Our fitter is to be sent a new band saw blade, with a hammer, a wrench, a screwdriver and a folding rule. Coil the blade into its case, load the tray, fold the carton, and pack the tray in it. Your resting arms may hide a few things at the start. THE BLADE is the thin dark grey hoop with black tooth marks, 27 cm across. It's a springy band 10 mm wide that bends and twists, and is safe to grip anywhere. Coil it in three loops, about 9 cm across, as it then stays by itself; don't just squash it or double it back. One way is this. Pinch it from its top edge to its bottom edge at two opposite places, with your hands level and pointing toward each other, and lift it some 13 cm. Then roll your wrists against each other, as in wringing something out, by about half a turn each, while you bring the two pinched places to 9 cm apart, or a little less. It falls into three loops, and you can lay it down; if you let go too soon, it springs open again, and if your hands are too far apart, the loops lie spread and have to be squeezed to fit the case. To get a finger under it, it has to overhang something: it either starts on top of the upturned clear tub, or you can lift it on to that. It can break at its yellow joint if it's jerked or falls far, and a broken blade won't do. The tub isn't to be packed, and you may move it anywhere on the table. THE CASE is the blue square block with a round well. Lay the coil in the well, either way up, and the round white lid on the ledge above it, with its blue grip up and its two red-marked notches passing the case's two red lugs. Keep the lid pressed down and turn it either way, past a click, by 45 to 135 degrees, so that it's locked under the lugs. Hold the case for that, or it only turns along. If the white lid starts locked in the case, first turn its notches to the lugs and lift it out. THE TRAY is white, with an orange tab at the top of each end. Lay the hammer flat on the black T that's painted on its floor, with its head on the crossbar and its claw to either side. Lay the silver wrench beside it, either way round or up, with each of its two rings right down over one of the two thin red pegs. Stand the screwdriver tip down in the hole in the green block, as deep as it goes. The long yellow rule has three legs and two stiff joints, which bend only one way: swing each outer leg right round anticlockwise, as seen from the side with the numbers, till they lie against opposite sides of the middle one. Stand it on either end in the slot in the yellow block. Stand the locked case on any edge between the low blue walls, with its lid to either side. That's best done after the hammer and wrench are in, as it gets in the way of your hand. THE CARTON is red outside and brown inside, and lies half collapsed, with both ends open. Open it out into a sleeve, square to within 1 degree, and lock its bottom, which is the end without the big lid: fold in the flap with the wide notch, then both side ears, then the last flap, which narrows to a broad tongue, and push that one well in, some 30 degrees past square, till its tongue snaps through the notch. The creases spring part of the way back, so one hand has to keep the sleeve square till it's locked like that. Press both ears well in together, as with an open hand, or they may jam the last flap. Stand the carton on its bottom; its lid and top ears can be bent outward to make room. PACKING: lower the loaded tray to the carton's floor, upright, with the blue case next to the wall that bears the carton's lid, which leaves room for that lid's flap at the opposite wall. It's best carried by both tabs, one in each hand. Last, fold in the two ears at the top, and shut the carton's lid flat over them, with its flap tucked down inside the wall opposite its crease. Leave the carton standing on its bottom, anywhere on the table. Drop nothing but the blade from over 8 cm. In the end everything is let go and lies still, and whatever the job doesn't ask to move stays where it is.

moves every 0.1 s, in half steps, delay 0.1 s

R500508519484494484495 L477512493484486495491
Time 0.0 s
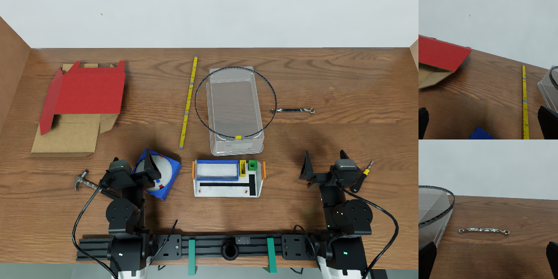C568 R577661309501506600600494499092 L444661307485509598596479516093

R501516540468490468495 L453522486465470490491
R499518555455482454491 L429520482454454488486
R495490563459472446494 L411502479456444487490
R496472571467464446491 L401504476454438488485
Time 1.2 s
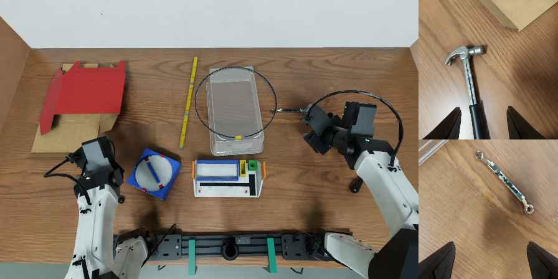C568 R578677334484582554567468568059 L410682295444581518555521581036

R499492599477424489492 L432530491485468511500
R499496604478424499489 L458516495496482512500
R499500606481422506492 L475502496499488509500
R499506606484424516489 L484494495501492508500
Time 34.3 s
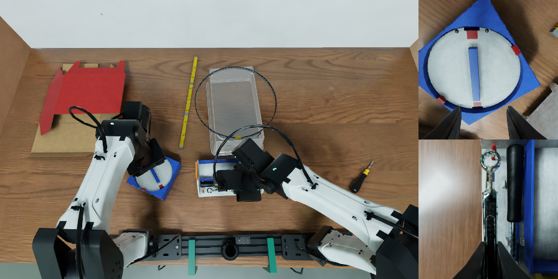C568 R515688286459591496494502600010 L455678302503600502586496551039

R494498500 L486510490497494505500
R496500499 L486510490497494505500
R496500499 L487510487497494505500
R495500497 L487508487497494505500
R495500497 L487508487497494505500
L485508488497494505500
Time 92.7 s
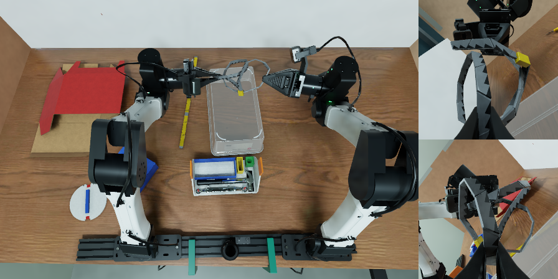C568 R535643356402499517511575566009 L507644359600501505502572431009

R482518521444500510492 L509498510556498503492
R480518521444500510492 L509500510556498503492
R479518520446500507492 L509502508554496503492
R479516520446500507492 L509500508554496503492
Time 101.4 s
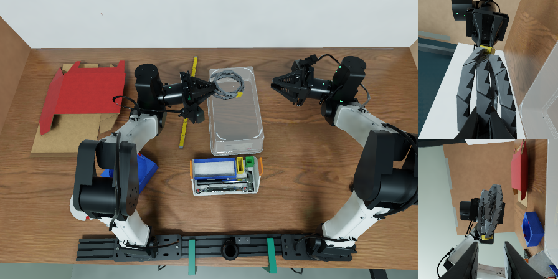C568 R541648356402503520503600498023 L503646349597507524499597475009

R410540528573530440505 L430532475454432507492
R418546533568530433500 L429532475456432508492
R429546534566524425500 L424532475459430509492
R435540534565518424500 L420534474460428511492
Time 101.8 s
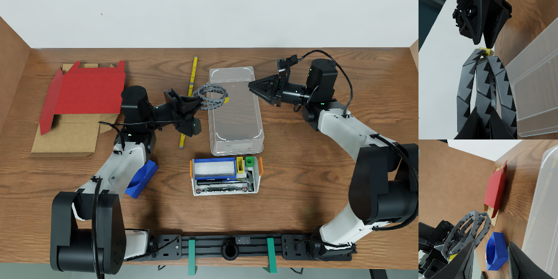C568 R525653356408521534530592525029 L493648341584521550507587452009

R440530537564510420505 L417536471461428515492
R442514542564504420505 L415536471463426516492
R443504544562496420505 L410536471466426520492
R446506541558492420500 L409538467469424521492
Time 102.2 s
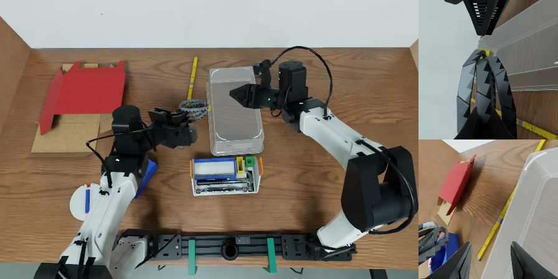C568 R514661356422546542562565544034 L482652332562540568520575438009

R448518540553488419500 L408538463471424527492
R447536538546486417500 L409540461473424528492
R451546535541482415500 L408538459477424531492
R452542533537480416500 L403536456480424534492
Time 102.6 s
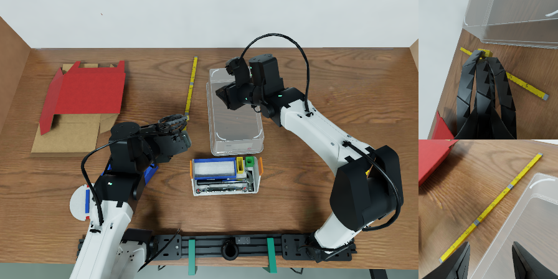C568 R505662358439562548574525562036 L469656323529557576535568436009

R452534533538476418505 L400534451485422539492
R452530533536472418505 L395530450489422544492
R453532530534470419500 L391528445495422548492
R454534528532468420500 L389526444498424551492
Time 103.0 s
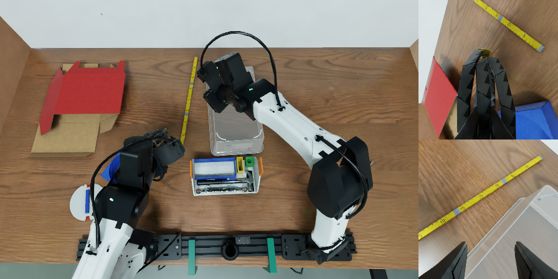C568 R496666359458576551565486575040 L457661313493567574543569442009

R460538526528470425500 L392524441506428555492
R463542523526474432500 L394520440508432556492
R473560520520480447500 L420530457509450546492
R480576515515486457500 L446540476511466532492
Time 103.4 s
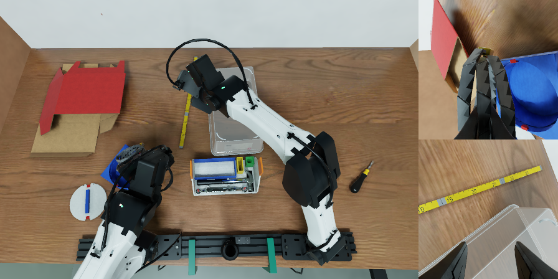C568 R490671361476580555542457580040 L443667303455562564542578454009

R487588513510492472500 L470528491509480520492
R490594509506496481500 L484512495503488514492
R497582499499500485500 L492498501502494512492
R499572490494500487500 L496500501501496510492
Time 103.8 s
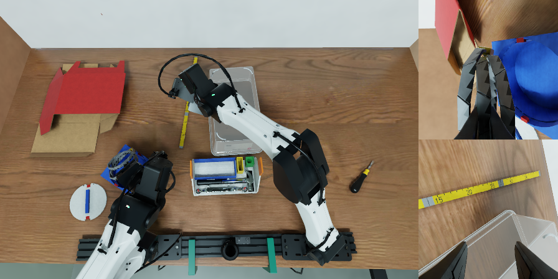C568 R488678364482577561532447578040 L438671301444556561541583462009

R497558491494502489500 L497500503499498509492
R493548492495502491500 L499502503499498509492
R493546492496502493500 L499502503499498509492
R493546492496500493500 L499502503499498509492
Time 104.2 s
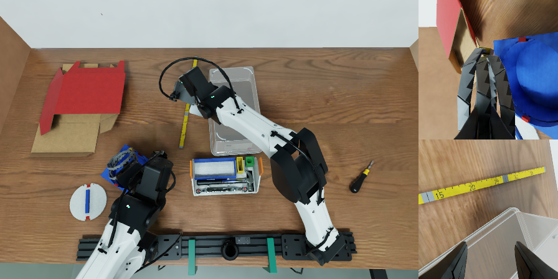C568 R489680364483578560531446578040 L438671301443555561541583463009

R493546492495500491500 L499502503499500509492
R493546492495500491500 L499502503499500509492
R493546492496502493500 L499502503499500509492
R493544492496502493500 L498502501497500509492
R493546492495502491500 L498502501497500509492
R492546490495500491500 L498502501497500509492
R493546492495500491500 L498502501497500509492
R492546490495500491500 L498502501497500509492
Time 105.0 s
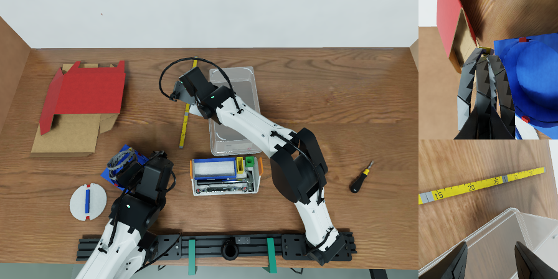C568 R489680364483578560531446578040 L438670301443555561541584464009

R492546490496502493500 L498502501499500509492
R492546490496502493500 L498502501498500507492
R492546490494502494500
R492544490495502491500
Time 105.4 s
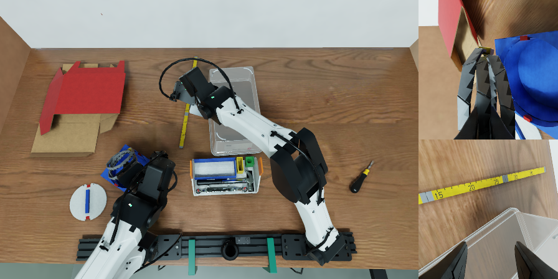C568 R489680364483578560531446578040 L438671301441554561539584463009

R492544490496500493500
R492544490496500493500
R492544490494500494500
R492542490494502494500
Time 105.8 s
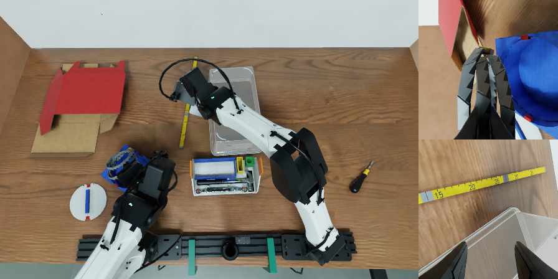C568 R489681364483578560531446578040 L438671301441553561538585463009

R491540492494502494500
R491540492496502493500
R491540492496500493500
R491540492496500493500
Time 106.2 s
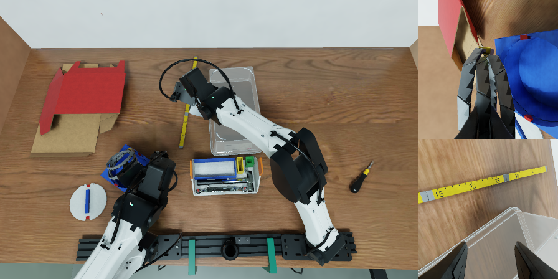C568 R489681364483578560531446578040 L438671301441553561538585463009

R491540492496500493500
R492562490492502490500 L500520500
R494584489487502487500 L498540501
R495574491490502489500 L497550499
R496546493494502494500 L497548497
R506512500 L497538497
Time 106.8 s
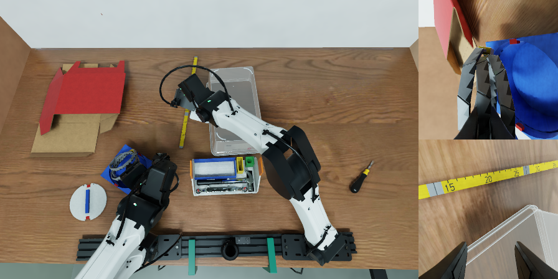C568 R489690363487581556528448581040 L438677302441553561538585463009

R518502504 L497532497
R529500505502500499500 L497530499
R538492506 L497528499
R549482507501502502500 L495530497
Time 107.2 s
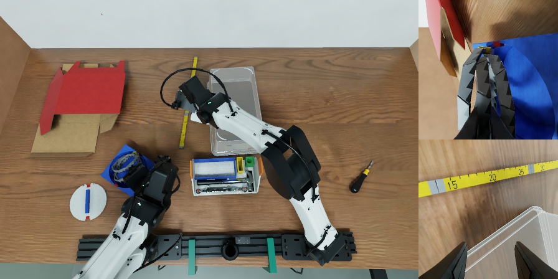C568 R490691362487581557527448581040 L438682302441553561537585463009

R554476511 L496528499
R567474512504504505500 L496528499
R579472510504502505500 L497530497
R563476506 L497522497
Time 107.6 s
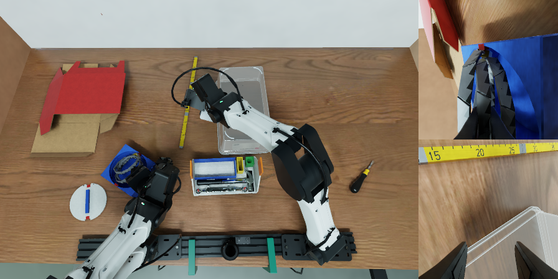C568 R499690363487581557528447580040 L438687302441552562537585463009

R566478508 L497510497
R570482506
R582480506
R563482506
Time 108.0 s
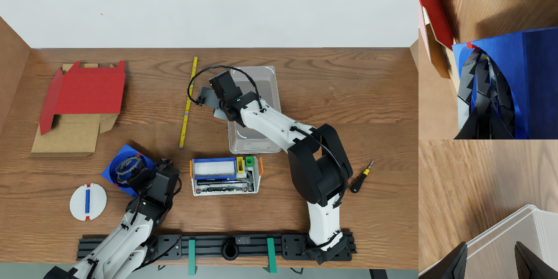C568 R510689364486581558529448580040 L438689302441553561536585461009

R564484508
R565486506
R580486505
R563488505
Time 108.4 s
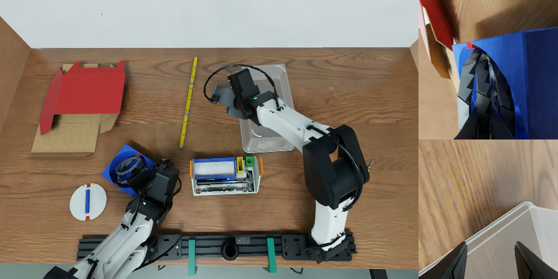C568 R521688366487580558529447580040 L438689302441553561536585461009

R563490505
R564492502
R581494503
R565494504
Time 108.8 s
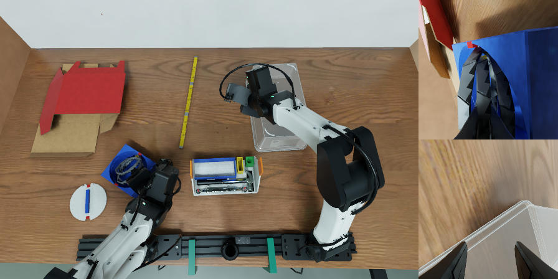C568 R532687367486580558530447580040 L437689302441553561537585462009

R564496502
R566496501
R581494503
R564494502
